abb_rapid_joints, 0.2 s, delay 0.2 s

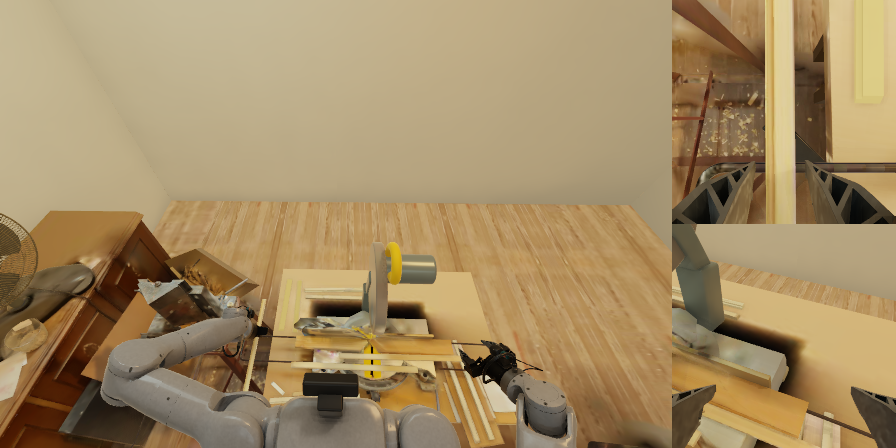R joints 14 57 -8 -127 53 33 49, 249 -419 299, 76 25 -60, 33 -94 2, 78. L joints -39 -22 77 -113 -127 25 28, 350 328 73, 24 -1 -97, 0 -100 2, 29. Camera -80 -26 1239, 66 4 -75, 3 -100 -2
T_ROB_R: MoveAbsJ [13.6,57.0,-7.9,-126.9,53.2,32.7,48.7], vmax, fine, tool0;
T_ROB_R: g_MoveTo 78.4;
T_ROB_L: MoveAbsJ [-38.7,-22.1,76.5,-113.0,-127.2,25.0,28.0], vmax, fine, tool0;
T_ROB_L: g_MoveTo 28.5;

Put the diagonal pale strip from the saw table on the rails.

T_ROB_L: MoveAbsJ [-49.3,-22.7,78.1,-121.4,-128.4,34.1,32.7], vmax, fine, tool0;
T_ROB_L: g_MoveTo 29.7;
